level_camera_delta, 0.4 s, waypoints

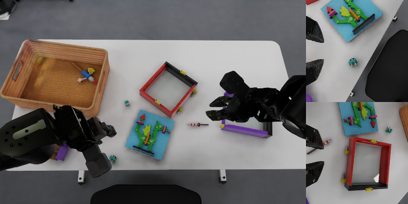R 219 736 282, -41 87 28, 55 -2 84, 25. L -148 750 178, 14 98 12, -86 18 -48, 35. Camera 872, 2 92 39, 100 -2 0

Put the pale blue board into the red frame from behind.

R522478421500500501501 L566517488476459489501
